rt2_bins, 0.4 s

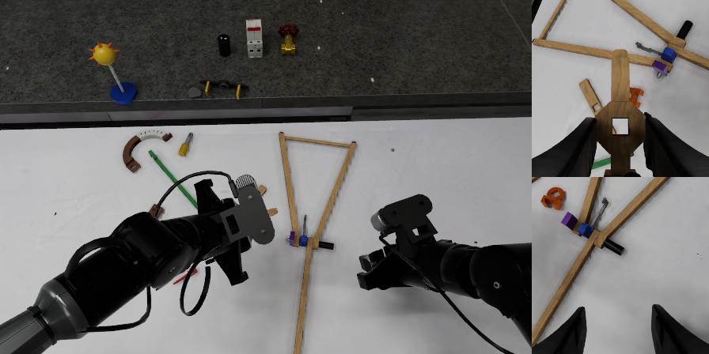R 245 -208 146, 37 28 -89, 33 -93 -15, 41. L 304 2 167, 45 -41 -79, -88 -33 -33, 31. Camera 91 -23 710, 48 -2 -88, -5 -100 0

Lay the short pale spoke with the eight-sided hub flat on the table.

0 124 142 133 125 117 164 148 82 132 140 114 110 111 255
